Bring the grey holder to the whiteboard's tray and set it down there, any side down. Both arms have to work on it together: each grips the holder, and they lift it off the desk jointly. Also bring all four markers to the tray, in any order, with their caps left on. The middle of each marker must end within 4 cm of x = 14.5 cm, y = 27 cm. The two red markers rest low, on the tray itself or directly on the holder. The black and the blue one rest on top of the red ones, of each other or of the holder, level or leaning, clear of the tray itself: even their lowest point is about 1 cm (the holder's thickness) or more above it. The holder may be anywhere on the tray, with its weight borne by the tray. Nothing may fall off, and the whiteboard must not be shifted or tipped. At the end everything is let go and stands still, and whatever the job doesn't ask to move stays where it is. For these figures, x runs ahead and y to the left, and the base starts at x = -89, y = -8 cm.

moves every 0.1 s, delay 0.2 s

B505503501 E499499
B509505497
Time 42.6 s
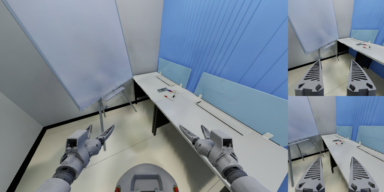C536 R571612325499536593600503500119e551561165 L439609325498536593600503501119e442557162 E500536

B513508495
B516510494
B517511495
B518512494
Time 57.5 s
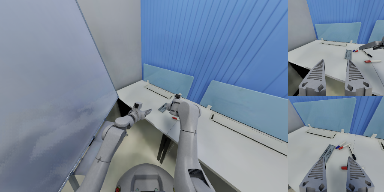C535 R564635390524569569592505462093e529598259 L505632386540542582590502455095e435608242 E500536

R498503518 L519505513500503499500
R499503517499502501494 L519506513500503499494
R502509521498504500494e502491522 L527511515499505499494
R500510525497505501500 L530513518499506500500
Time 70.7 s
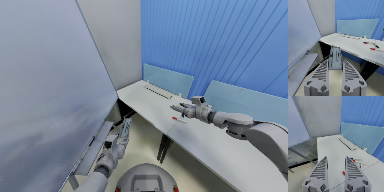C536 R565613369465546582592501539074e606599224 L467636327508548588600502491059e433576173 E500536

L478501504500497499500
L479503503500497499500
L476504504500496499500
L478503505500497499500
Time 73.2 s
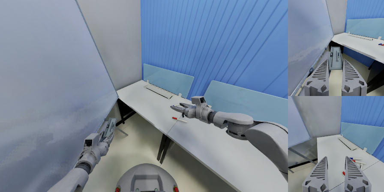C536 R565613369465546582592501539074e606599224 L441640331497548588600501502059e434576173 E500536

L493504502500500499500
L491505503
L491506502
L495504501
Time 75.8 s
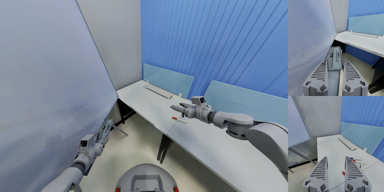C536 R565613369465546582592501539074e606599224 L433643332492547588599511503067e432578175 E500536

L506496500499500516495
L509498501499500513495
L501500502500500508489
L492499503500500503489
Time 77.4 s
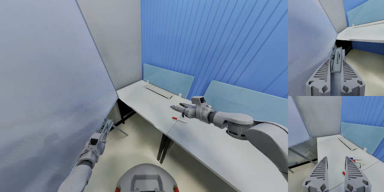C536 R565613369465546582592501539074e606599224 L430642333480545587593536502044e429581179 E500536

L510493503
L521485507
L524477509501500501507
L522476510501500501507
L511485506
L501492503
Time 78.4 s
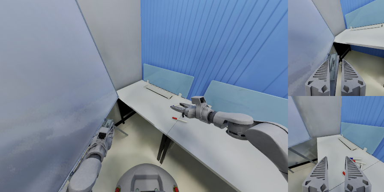C536 R565613369465546582592501539074e606599224 L441635337481546587594535502050e430586183 E500536

L499498500
hold
hold
hold
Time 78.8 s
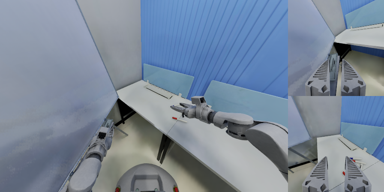C536 R565613369465546582592501539074e606599223 L440634337481545587593536502050e430586183 E500536

B502497494
B504493488
B506489484
B507486481
B508484481
B509483480
B509483480
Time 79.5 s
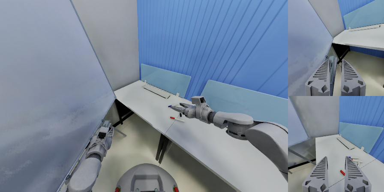C536 R562606370466546582592501538074e602592225 L437627339482545587593536501050e426578185 E500536

B509483480
B509483481
B509483481
B509483481
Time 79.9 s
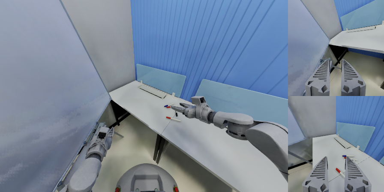C536 R561610370466546582592501538074e600596224 L435631338481545587593536502050e425583184 E500536

B509483481
B509483480
B509483480
B509483480
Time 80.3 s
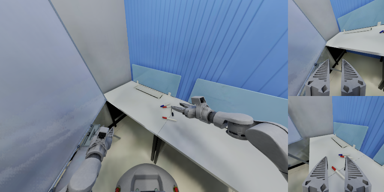C536 R566608370466546582592501538074e605594224 L441629338481545587593536502050e430581184 E500536

B509483481
B509483481
B509483481
B508483481
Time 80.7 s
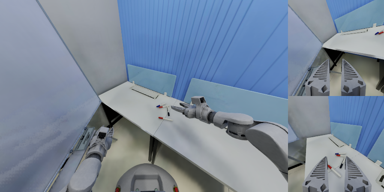C537 R564610367466546582593501538074e602596221 L438631336482545587593536501050e426582182 E500536

B508482481
B508482481
B508482480
B508482480
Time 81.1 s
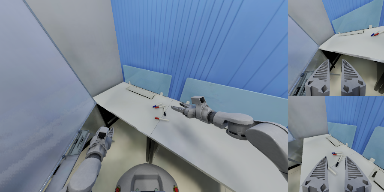C536 R563604367466546582593501538074e602590221 L438625336482545587593536501050e426577182 E500536

B507482480
B507482481
B507482481
B507482481
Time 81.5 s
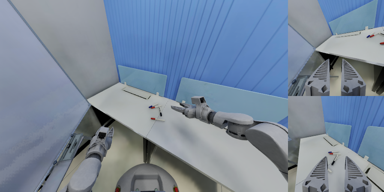C537 R562614367466546582593501538074e601600221 L437635335482545587593536501050e425587181 E500536

B507482481
B507482480
B508482480
B508482480
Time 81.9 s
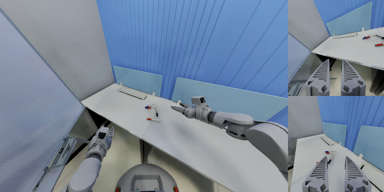C536 R567607371466546582593501538074e606593225 L441628340482545587593536501050e430580186 E500536

B508482481
B508482481
B507482481
B507482481
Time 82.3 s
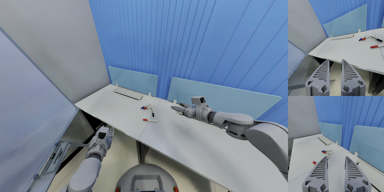C536 R564612369466546582592501538074e604597223 L439633338481545587593536502050e428584183 E500536

B507482480
B507482480
B508482480
B508482480
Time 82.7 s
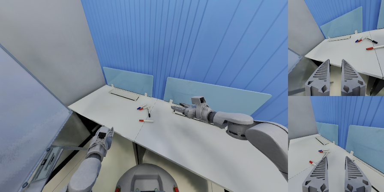C536 R562611369465546582592501539074e603597224 L437632336480545587593536503050e428583182 E500536

B506486486
B504490492
B502494497
hold
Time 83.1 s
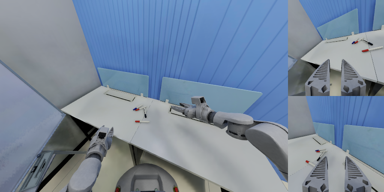C536 R569609370465546582592501539074e609595225 L444630337480545587593536503050e434581182 E500536

hold
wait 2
L506500509498507500500
L512500518496515499500
L516498523495518499500
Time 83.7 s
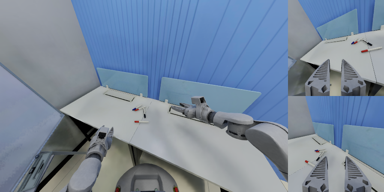C536 R568609370465546581592501539074e609595225 L443630337483546587593536499050e431582184 E500536

L517497524495518499500
L516496525495517498500
L516497524495517498500
L515499523495518499500
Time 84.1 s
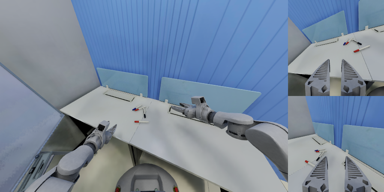C536 R568609370465546581592501539074e609595225 L450630347506553584591532473050e419584195 E500536

L515499523496518499500
L515501522496517499500
L516501522495518499500
L517501521495518499500
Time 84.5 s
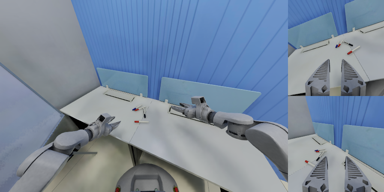C536 R568609370465546581592501539074e609595225 L457631355528559576581527448050e407583211 E500536

L516501522496517500500
L518504519496518499500
L518504518496518499500
L518505517496517499500
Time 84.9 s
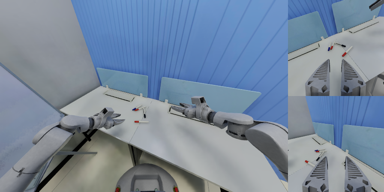C536 R568609370465546581592501539074e609595225 L465634361547564561565521427050e399579230 E500536

L519505517497517499500
L520506517497517498500
L520506517496517498500
L521505517497517498500
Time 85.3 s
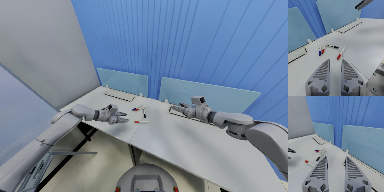C536 R568609370465546581592501539074e609595225 L474640365562567541544514411050e396575249 E500536

L521504518498516498500
L520505517498515499500
L517503516498513499500e514486547
L514500514498510498500e512483541
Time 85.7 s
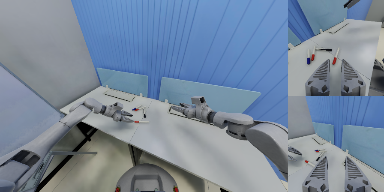C536 R568609370465546581592501539074e609595225 L484646368570568520522506403050e400573268 E500536

L505494513500505499500
L507495509500504499500
L510501503499506498500
L509503504499506499500e509488522
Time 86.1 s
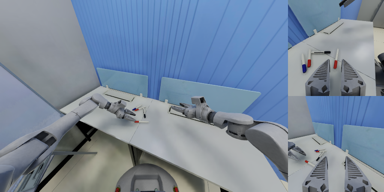C536 R568609370465546581592501539074e609595225 L488647371573568510511503401050e405569282 E500536

L507502505499504499500e506484520
L502495510501502499500
L503496507501503499500
L507500502499504499500
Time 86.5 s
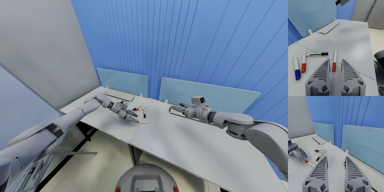C536 R568609370465546581592501539074e609595225 L491649372573568505505502400050e409566289 E500536

L507502502499504499500e510489518
L504500503e505487514
L499493508
L499495505
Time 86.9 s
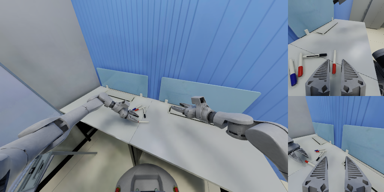C536 R568609370465546581592501539074e609595225 L493651372574568499499500400050e411564294 E500536

L501498501
L502498500
L502498500
hold
hold
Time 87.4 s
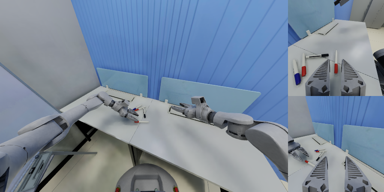C536 R568609370465546581592501539074e609595225 L493650373574567500500501400050e411562295 E500536

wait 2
L511506500500501500495
L521512499500501500495
L516508500500501500492
L511509499500501501492
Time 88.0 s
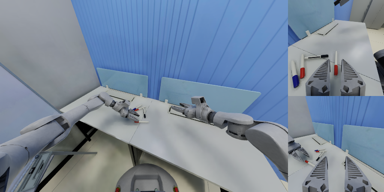C536 R568609370465546581592501539074e609595225 L497652373575566500499500400045e413563296 E500536

L512512499500501501492e508496508
L513511500500501501492e509495509
L505505505501500500494
L503506503
